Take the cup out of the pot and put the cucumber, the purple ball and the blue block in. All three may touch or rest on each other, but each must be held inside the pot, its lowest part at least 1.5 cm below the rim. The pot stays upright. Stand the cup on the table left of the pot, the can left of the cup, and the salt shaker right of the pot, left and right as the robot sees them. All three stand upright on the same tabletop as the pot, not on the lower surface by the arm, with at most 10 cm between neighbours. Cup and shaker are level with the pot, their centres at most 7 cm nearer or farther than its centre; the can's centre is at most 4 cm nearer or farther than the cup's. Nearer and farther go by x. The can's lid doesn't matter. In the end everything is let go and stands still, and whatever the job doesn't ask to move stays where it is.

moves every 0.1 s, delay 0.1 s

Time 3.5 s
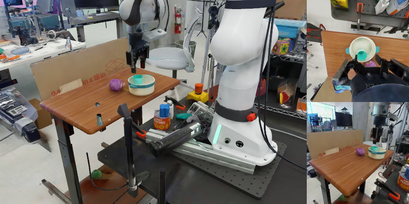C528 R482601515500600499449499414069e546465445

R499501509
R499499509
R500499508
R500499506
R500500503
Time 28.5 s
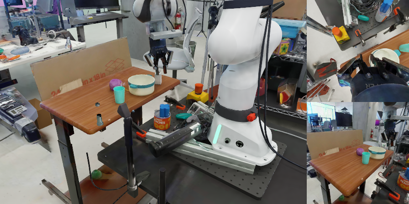C528 R509605516514596476411502454035e547467451

R515503463502470499500
R514503464502470499500
R514503464502470499500
R513502464502470499500
R513502464502470499500
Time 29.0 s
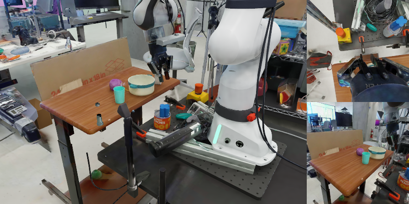C528 R513608504524595481432502427035e550465445

R513502464501470500500
R513503464501470500500
R514503464501470500500
R514503463502470500500
R513503462501470501500
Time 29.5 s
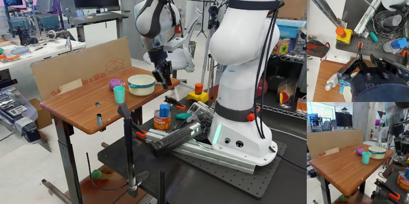C528 R516610492531594488461501408035e552463439

R513503461501470501500
R513504459501470501500
R513504460501471501500
R511502469502478501500
R510502473502480502500
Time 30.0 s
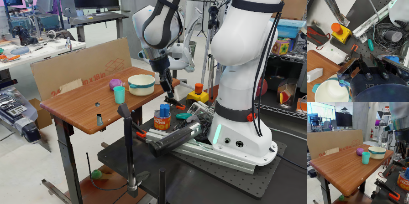C528 R519613479535594496492499400035e556461433

R509502477502482502500
R509503478502483502500
R508502481502486502500
R507503484502490502500
R506503487502493502500
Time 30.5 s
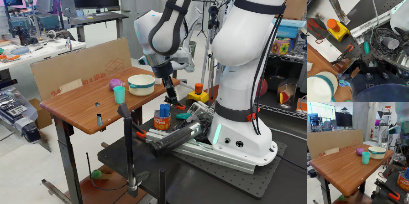C528 R522615471536593502508499400035e559461429

R505503489502494502500
R505503490502495502500
R504502491502495502500
R504504493502495502500
R504506495502496502500
